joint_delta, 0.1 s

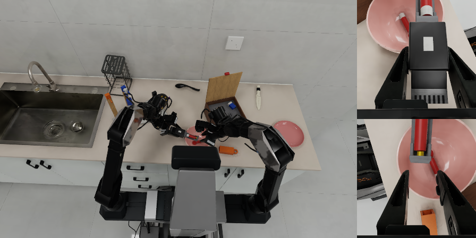R joints 35 111 -66 21 17 -37, 285 -80 153, 18 49 -85, 96 -26 6, 30. L joints -25 128 -84 29 -54 77, 321 47 138, -20 -80 -57, -95 30 -9, 37. Camera -172 47 1051, 53 0 -85, 2 -100 2

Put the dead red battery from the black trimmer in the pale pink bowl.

R539504462515468544497 L502499500508500512463
